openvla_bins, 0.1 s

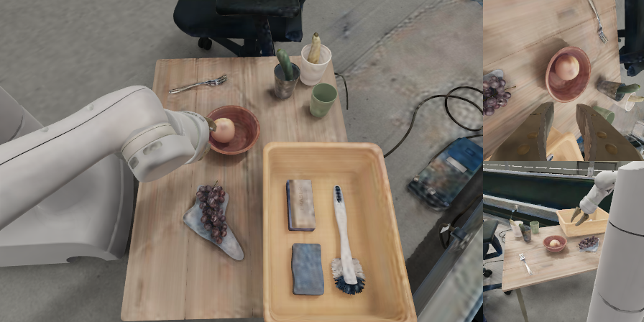R -75 -52 676, 20 -9 97, 28 -95 -15, 43. Camera 774, -1 -46 -89

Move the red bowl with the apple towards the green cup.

done
